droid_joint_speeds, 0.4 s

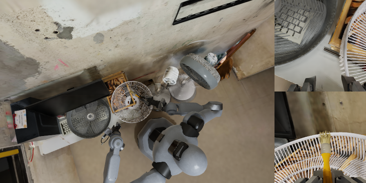R joints -96 46 20 137 49 -9 23, 412 -176 175, 93 21 -31, 14 -96 -25, 13. L joints -25 -26 59 -124 -151 29 -64, 432 130 193, 34 -26 -90, -14 -96 22, 40. Camera 307 32 1554, 11 -17 -98, -80 -60 2

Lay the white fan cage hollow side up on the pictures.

[0.59, 0.28, -0.44, -0.16, -0.12, -0.53, 0.40, 1.00, -0.10, 0.00, 0.12, 0.00, -0.01, -0.02, 0.04, 0.55]
